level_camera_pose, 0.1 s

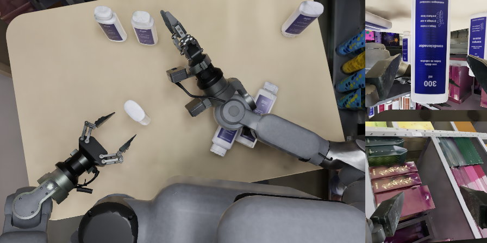R -34 772 297, -56 -44 70, 20 -89 -40, 73. L -150 920 58, 67 34 66, -70 0 72, 79. Camera 1045, 0 100 7, 100 0 0
R491693324444456570520411460073 L463730264567534566430500572079

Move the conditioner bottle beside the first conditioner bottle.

R500693328457460581533409473073 L462730264567534566430500572080
